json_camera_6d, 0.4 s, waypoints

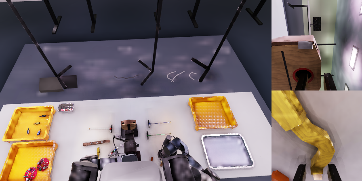R 211 530 1214, -13 70 71, 82 48 -32, 32. L -52 265 1201, -8 -83 55, 2 -55 -83, 22. Camera 1317, -1 -57 -82
{"right": {"position": [0.211, 0.530, 1.214], "rotation": [0.563, -0.534, 0.631, 0.816, 0.481, -0.321], "gripper": 0.032}, "left": {"position": [-0.052, 0.265, 1.201], "rotation": [-0.996, 0.061, -0.061, 0.017, -0.551, -0.834], "gripper": 0.022}}

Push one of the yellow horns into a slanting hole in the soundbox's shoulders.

{"right": {"position": [0.211, 0.527, 1.210], "rotation": [0.556, -0.539, 0.633, 0.820, 0.481, -0.311], "gripper": 0.000}, "left": {"position": [-0.052, 0.265, 1.201], "rotation": [-0.996, 0.062, -0.059, 0.015, -0.551, -0.834], "gripper": 0.021}}
